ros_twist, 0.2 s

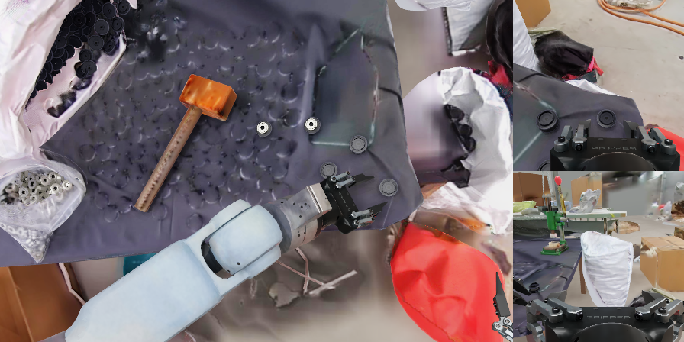R 424 -197 127, 96 16 -23, 16 -99 -3, 103. L 538 19 24, 30 -56 -77, -88 -47 0, 47. Camera 448 -3 859, 14 27 -95, 3 -96 -27

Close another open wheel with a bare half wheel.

right_twist: {linear: {x: 0.000, y: 0.000, z: 0.000}, angular: {x: 0.00, y: 0.00, z: 0.00}}
right_gripper: {position: 0.103}
left_twist: {linear: {x: -0.001, y: -0.007, z: -0.005}, angular: {x: 0.00, y: 0.00, z: 0.00}}
left_gripper: {position: 0.047}
